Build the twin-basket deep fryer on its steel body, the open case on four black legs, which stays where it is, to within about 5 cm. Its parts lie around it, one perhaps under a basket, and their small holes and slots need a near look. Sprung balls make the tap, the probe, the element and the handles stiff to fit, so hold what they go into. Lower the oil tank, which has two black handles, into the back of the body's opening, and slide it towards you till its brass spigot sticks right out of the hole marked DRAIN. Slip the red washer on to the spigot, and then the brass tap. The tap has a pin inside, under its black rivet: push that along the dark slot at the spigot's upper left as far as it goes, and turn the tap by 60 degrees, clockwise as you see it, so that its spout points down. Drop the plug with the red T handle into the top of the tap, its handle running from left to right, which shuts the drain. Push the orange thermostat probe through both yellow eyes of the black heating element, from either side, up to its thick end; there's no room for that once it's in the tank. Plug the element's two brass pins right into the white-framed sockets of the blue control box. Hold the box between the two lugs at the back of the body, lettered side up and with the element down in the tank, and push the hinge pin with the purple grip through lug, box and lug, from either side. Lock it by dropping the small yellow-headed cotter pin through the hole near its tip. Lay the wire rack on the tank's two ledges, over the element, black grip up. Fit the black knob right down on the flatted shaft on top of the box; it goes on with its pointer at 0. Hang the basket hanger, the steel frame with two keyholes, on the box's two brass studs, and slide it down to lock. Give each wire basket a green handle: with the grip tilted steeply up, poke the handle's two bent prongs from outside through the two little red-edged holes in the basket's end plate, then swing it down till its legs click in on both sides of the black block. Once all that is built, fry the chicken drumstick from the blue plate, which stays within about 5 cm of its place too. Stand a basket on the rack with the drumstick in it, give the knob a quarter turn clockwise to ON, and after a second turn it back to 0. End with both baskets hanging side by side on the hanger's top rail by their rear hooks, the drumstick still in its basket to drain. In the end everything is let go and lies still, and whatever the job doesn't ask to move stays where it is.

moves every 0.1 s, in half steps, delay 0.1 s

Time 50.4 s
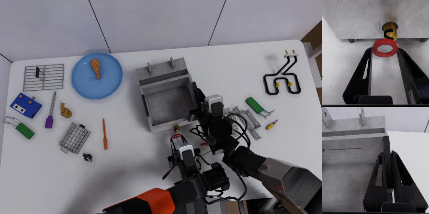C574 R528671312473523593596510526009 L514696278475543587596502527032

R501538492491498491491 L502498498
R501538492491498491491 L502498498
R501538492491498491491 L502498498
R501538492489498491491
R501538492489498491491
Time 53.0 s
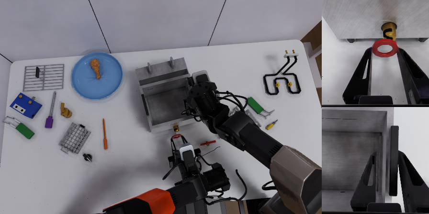C574 R528676312483573566596498527025 L514696277475543587596502526032

hold
hold
hold
R503488504505500505500 L506500501
R505476507511502507500 L510500503500498498490
R505480505507502505474 L508500503
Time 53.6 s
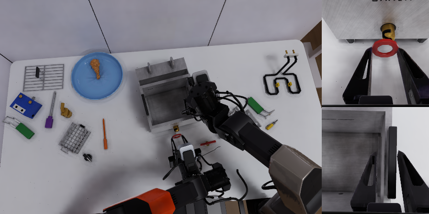C574 R528676313483572568596498526025 L515695278475543587596500527032

R502484500503502504474 L504504500
R500492500502500502488
R502494500502500500492
R502494500502500502492
R500494500502500502492
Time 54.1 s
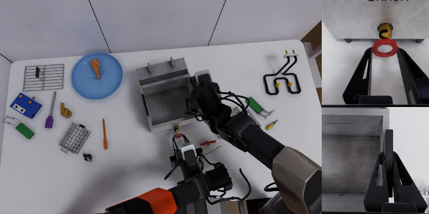C574 R528675312482571568597499526008 L515696278475543587596500527032

R500494500
R502494500
R500496496
R499498490
R499504490
R499510492
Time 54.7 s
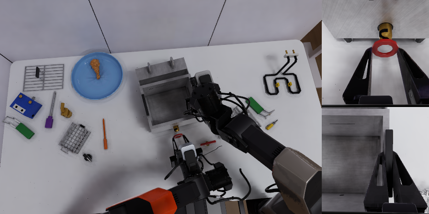C574 R528675312482570570597500525008 L515696278475543587596501527032

R499510494
R499510494
R499512494
R499512494
R500510496
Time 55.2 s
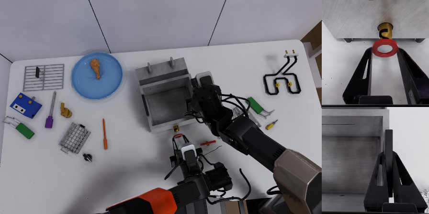C574 R528675312481568571597500525008 L515696278475543587596501527032

R500510496
R500508496
R500508496
R500506496 L497498510504504499490
R500506496 L496496518506506499490
R500504496 L488496513
R500504496 L489498509
R500504496 L494498503
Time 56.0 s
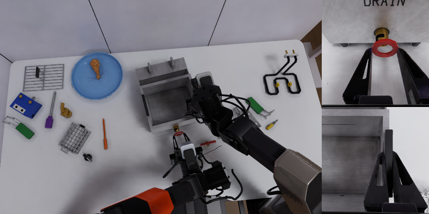C574 R528675312481568571597500525008 L516695280478540589597498524032

R500504496 L494498501
R500504496 L496500501
R500504496 L496498503
R500504496 L496498503
R500504496 L496500501
R500504496
R500504496
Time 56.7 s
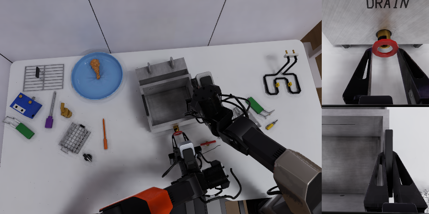C574 R528675312481568571597500525008 L515695280478540589597499525032

R500504496
R500504496 L500502504
R500504496 L499506508500502498490
R500504496 L497506510
R500504496 L495502507
R500504496 L497504506504500500490
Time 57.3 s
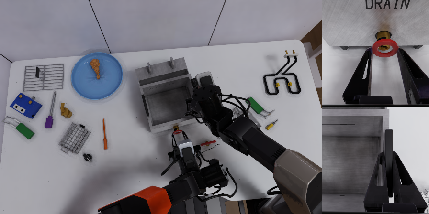C574 R528675312481568571597500525008 L515696281479540589597498524032

R500504496 L499508506506500503490
R500504496 L497510508513500506490
R500504496 L497506512523500507490
R500504496 L497506508516498500490
R500504496 L498506502
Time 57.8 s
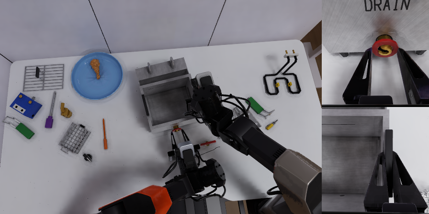C574 R528675312481568571597500525008 L514696283477528593597498524032

R500504496
R500504496
R500504496
R500506496
R500504496
R500504496
R500504496 L500502504
R500504496 L499500508
R500504496 L499498508500500500514
R500506496 L500498504500500498510
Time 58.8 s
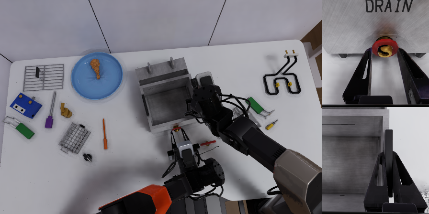C574 R528675312481568571597500525008 L514696284477528593597499524033

R500504496 L500500502500500498507
R500504496
R500504496
R500504498
R500504496 L509492475
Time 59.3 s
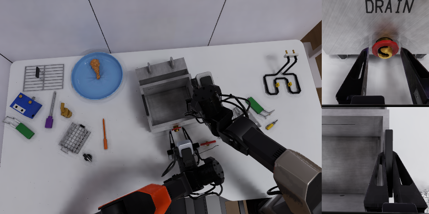C574 R528675312481568571597500525008 L514697284478529593597498524041

R500504496 L516486450
R500504496 L522482450
R500504496 L519484464
R500504496 L510492485
R500504496 L507496495
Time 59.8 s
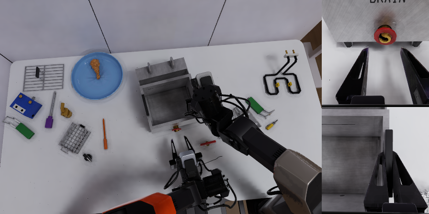C574 R528675312481568571597500525008 L516694276477529593597499524041

R500504496 L504500499
R500504498
R500506496
R500504496
R500504496
R500504496
R500504496
R500504498
R500504498
R500504496 L476442483500500498515
R500504496 L454386466500498496515
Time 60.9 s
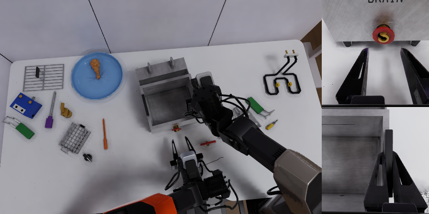C574 R528675312481568571597500525008 L514693275477529593597500524047

R500504496 L423376474503480474509
R500504496 L402404492503462456500
R500504496 L394458509500452454500
R500504496 L397482522498446451500
R500504496 L400494524498446451500
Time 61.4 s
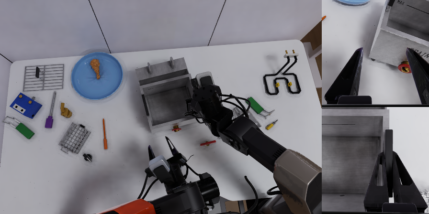C574 R528675312481568571597500525008 L493675272461538584578466552055

R500504496 L400496524502448450500
R500504496 L399494522502448448500
R500504498 L397494520500446448500
R500504498 L399494520503446446500
R500504496 L399496520503446446500
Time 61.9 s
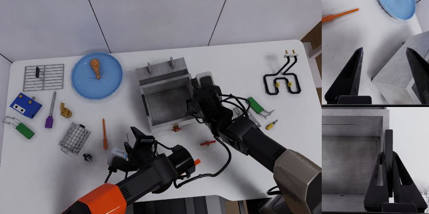C574 R528675312481568571597500525008 L471675277451560563524440576055

R500504496 L397496518503446446500
R500504496 L397494520502446448500
R500504496 L397494518502446448500
R500504496 L399496518503444446500
R500504496 L397496518505444446500
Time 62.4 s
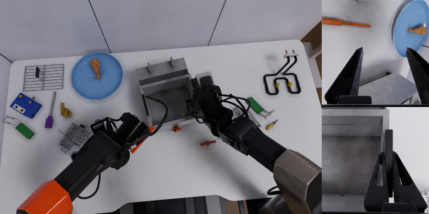C574 R528675312481568571597500525008 L449675282462582543459444572055

R500504496 L397496518504444448500
R500504498 L397494518502444448500
R500504498 L397494520502444448500
R500504496 L395498521502442448500
R500504496 L394504523502442448500
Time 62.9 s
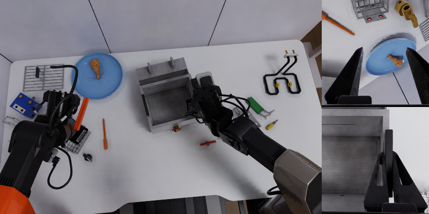C574 R528675312481568571597500525008 L427675287489594532412476541055

R500504496 L405546539501450456500
R500504496 L415584552498458464500
R500504496 L448598544496478479500
R500504496 L474594533495492495500
R500504496 L496560518
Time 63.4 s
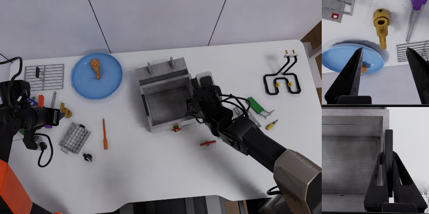C574 R528675312481568571597500525008 L412690298504594533401499515055

R500504496 L501536510
R500504498 L500516502
R500504496 L500506498
R500504496 L500504496
R500504496 L500504496
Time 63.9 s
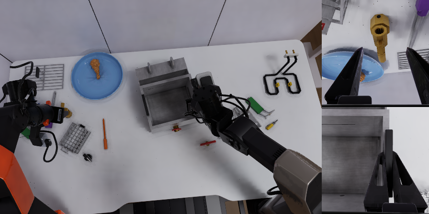C574 R528675312481568571597500525008 L412694300504595532401499515055

R500504496 L500504496
R500504496 L500502496
R500504498
R500504498
R500504496
R500504496 L504522499498498500488
R500504496 L506544501498498500488
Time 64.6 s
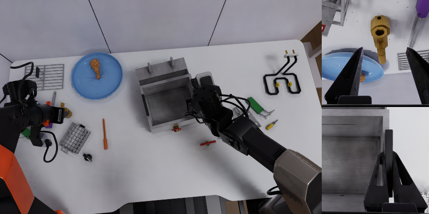C574 R528675312481568571597500525008 L412696300504595532401499514051

R500504498 L508554501496500500493
R500504496 L508552501
R500504496 L506540503
R500504496 L503530504
R500504496 L501520504
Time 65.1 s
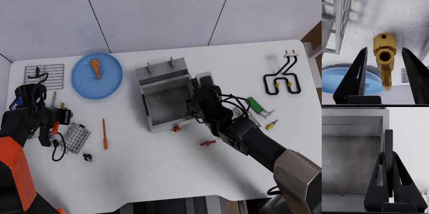C574 R528675312481568571597500525008 L413706301504595531401500514044

R500504498 L501516504
R500504496 L502508502
R500504496 L502504500
R500504496 L500502500500500500460
R500504496 L500500502500500500460
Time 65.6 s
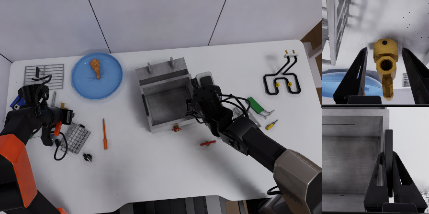C574 R528675312481568571597500525008 L413708301504595531401500514030

R500504498 L500500502500500500470
R500504496 L500500502500500500471
R500504496 L500502500500500500471
R500504496
R500504496
R500504496
R500504498 L500480502
R500504496 L500460502502500500490
R500504496 L500448502
R500504496 L499438510508500501490
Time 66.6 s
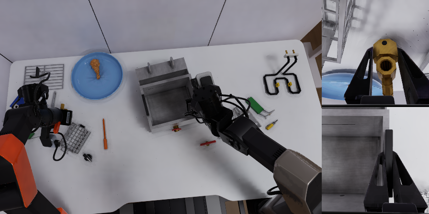C574 R528675312481568571597500525008 L413705300505596527401501514030

R500504496 L499454510508500501490
R500504498 L497474508
R500504498 L498488504
R500504496 L498488504
R500504496 L500488504
R500504496 L500488504
R500504496 L498490502
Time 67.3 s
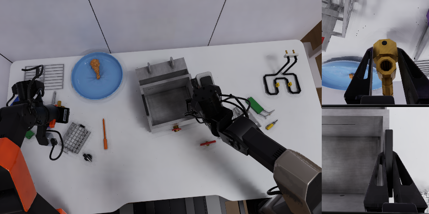C574 R528675312481568571597500525008 L413700301504595530401500514030

R500504496 L500494502
R500504498
R500504498
R500504496
R500504496
R500512496 L544486483509520523490
R501518494 L588470469519540545490
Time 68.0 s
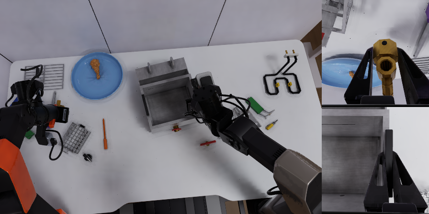C574 R528674312481568571597501525008 L413698301497594534402492516030

R501524494 L632458456524552551490
R501532492 L633458454526552552490
R501540490495498495492 L631464454522552553490
R501548490491498495492 L629466453522552553490
R501548488489498493492 L630468455522554553490
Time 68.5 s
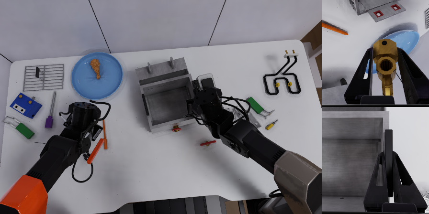C574 R528675312480565574597502524008 L443688292474577558432443545030

R501544488489498493492 L630468455522554553490
R501544488489496493492 L632466458522552553490
R501544488489496493492 L632466458524552553490
R501544488489496493492 L630468457523552555490
R501544488487496492492 L628470455523550555490
